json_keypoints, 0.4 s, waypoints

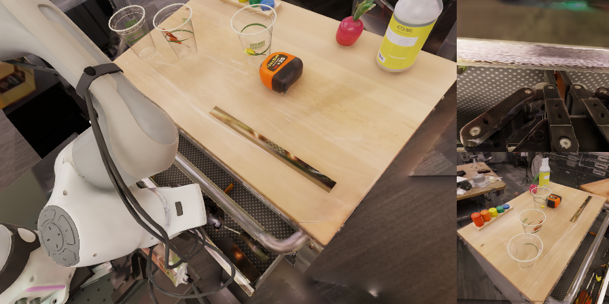R 342 -146 -102, 46 4 -88, -11 99 -1, 9. Camera 320 -372 451, 20 46 -86, 71 -68 -20
{"arm": {"points": [285.9, -151.5, 3.7, 343.3, -160.4, -102.3, 340.1, -131.8, -102.5]}}

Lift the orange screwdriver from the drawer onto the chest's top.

{"arm": {"points": [284.4, -149.9, 4.8, 341.4, -154.9, -101.2, 339.2, -134.6, -101.4]}}
